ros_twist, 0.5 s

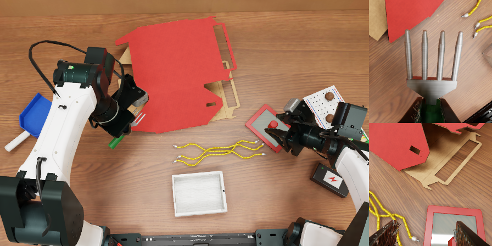R 299 -214 118, 52 64 -56, 75 -66 -5, 46. L 283 180 159, -9 -21 -97, -64 -74 22, 16. Camera 29 36 910, 33 -1 -94, -3 -100 0

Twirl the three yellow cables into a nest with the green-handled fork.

right_twist: {linear: {x: -0.091, y: 0.173, z: 0.135}, angular: {x: -0.03, y: 0.00, z: 0.46}}
right_gripper: {position: 0.041}
left_twist: {linear: {x: -0.014, y: -0.123, z: 0.022}, angular: {x: -0.07, y: 0.48, z: 1.18}}
left_gripper: {position: 0.000}
